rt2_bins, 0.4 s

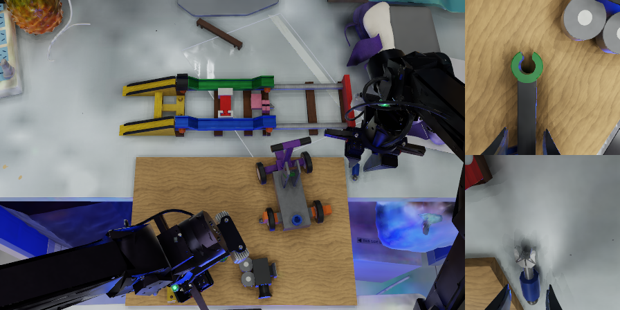R 306 -248 20, -15 14 -98, -20 -97 -11, 22. L 133 45 27, 13 -22 -97, -90 -43 -2, 23. Camera -5 -2 855, 37 -2 -93, -4 -100 1

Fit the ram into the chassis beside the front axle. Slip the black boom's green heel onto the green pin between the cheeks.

0 128 128 127 128 129 129 255 128 128 125 127 127 127 255
